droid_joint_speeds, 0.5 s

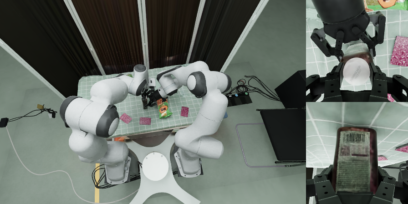R joints -24 34 36 -132 64 132 -16, 418 31 67, -21 86 -47, -97 -23 0, 58. L joints -4 -1 -24 -141 0 141 19, 420 27 162, 0 0 -100, -100 2 0, 38. Camera -164 -11 1188, 46 -2 -89, -8 -100 -2

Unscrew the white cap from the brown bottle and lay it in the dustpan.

[0.00, 0.00, 0.00, -0.01, 0.00, 0.01, -0.01, 0.79, 0.01, -0.02, 0.00, 0.01, -0.03, -0.04, -1.53, 1.00]
